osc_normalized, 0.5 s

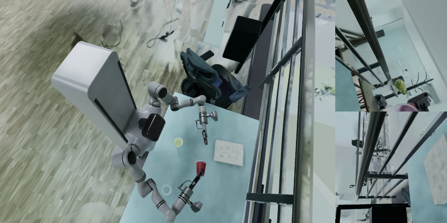R 426 -116 266, 32 91 -26, -4 -26 -96, 53. L 397 88 273, 36 -93 4, -33 -9 94, 31. Camera 266 -294 1454, -15 39 -91, 93 36 0

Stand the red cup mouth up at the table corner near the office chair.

[-0.048, 0.440, 0.178, 0.567, 0.103, -0.001, -0.60, -0.005, -0.003, 0.001, -0.002, 0.003, -0.003, 0.06]
